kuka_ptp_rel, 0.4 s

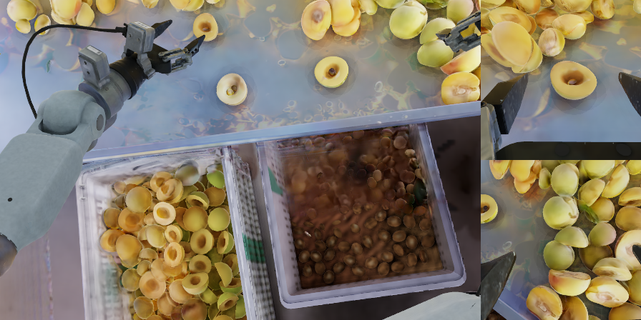R joints -57 -47 7 127 125 -18 -1, 424 -337 542, 55 14 -82, 24 -97 0, 101. L joints 139 56 -73 -72 -101 -5 25, 698 65 460, 49 -71 -50, -82 -57 0, 82. Camera 135 -67 1249, 32 17 -93, -39 -88 -29

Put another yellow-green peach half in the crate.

L: PTP_REL {A1 0.67, A2 0.88, A3 -0.28, A4 1.33, A5 -0.28, A6 0.06, A7 0.33}
L: GRIP(82.3)
